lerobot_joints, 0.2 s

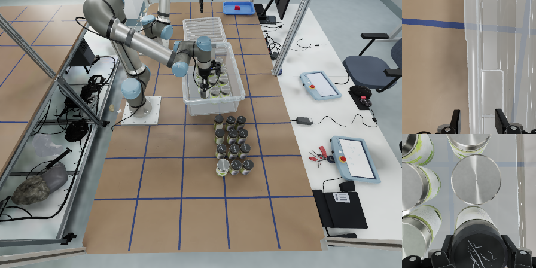R joints 83 -92 121 -120 -90 -7, 443 -296 153, 0 0 -100, 0 -100 0, 58. L joints -33 -113 -100 -58 90 51, 432 801 97, 0 -1 -100, 9 -100 1, 44. Camera 427 -1133 997, -1 50 -87, 100 -1 -2
{"right_j1.pos": 82.6, "right_j2.pos": -92.4, "right_j3.pos": 121.4, "right_j4.pos": -120.3, "right_j5.pos": -89.7, "right_j6.pos": -6.8, "right_grip.pos": 66, "left_j1.pos": -32.8, "left_j2.pos": -113.0, "left_j3.pos": -99.7, "left_j4.pos": -57.5, "left_j5.pos": 89.6, "left_j6.pos": 51.3, "left_grip.pos": 50}

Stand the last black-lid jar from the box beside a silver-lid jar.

{"right_j1.pos": 82.6, "right_j2.pos": -93.8, "right_j3.pos": 119.6, "right_j4.pos": -117.2, "right_j5.pos": -89.6, "right_j6.pos": -7.0, "right_grip.pos": 19, "left_j1.pos": -32.8, "left_j2.pos": -113.0, "left_j3.pos": -99.7, "left_j4.pos": -57.5, "left_j5.pos": 89.6, "left_j6.pos": 51.3, "left_grip.pos": 50}
